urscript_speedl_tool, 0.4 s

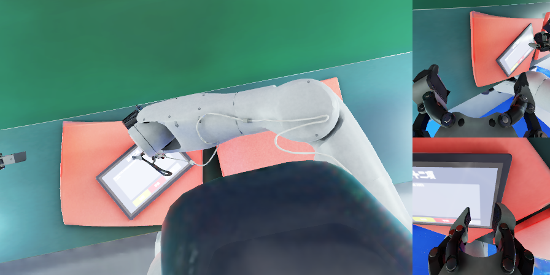R -112 911 106, -3 100 -5, 74 5 67, 40. L -484 778 71, 44 84 31, 88 -47 4, 119. Camera 958, 0 99 15, 100 0 0

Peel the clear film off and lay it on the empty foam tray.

speedl(in_tool([-0.002, -0.002, 0.001, 0.00, 0.00, 0.00]), a=5) # right
rq_move(153) # right
speedl(in_tool([0.000, 0.000, 0.000, 0.00, 0.00, 0.00]), a=5) # left
rq_move(0) # left
